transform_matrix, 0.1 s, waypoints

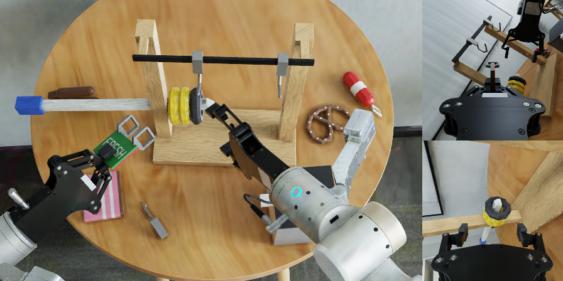R 535 10 135, 73 57 -37, -28 -25 -93, 69. L 477 156 179, 68 -73 10, -30 -40 -86, 6. Camera 150 3 877, 45 3 -89, 2 -100 -2
right matrix: 0.620 -0.282 0.732 0.535 -0.784 -0.246 0.570 0.010 0.020 -0.927 -0.374 0.135; gripper: 0.069
left matrix: -0.670 -0.305 0.677 0.477 -0.553 -0.403 -0.729 0.156 0.495 -0.863 0.102 0.179; gripper: 0.006

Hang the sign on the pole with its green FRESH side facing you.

right matrix: 0.818 -0.114 0.564 0.476 -0.540 -0.491 0.684 -0.001 0.198 -0.864 -0.463 0.189; gripper: 0.070
left matrix: -0.623 0.412 0.665 0.478 -0.743 -0.044 -0.668 0.120 -0.246 -0.910 0.333 0.210; gripper: 0.000
